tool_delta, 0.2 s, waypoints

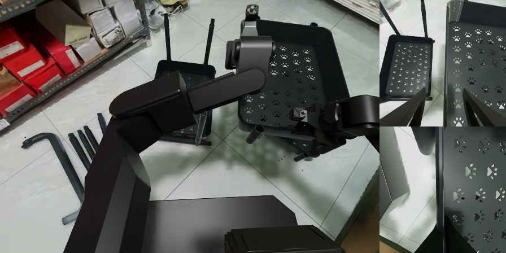R 329 493 228, -29 94 19, 16 -14 98, 3. L 169 400 414, 17 74 65, 98 -13 -12, 51. Camera 951, 4 90 43, 100 -4 0

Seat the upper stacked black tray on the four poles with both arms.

R503495487499499496497 L499505502499499500499
